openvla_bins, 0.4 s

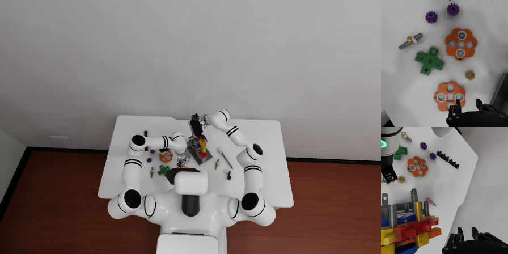R 18 -30 1325, -37 4 93, -38 -92 -11, 23. L -47 219 1370, 3 47 88, 52 -76 39, 38. Camera 1373, -2 -50 -87

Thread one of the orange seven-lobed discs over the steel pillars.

128 128 128 128 128 128 93 132 136 132 125 127 134 151
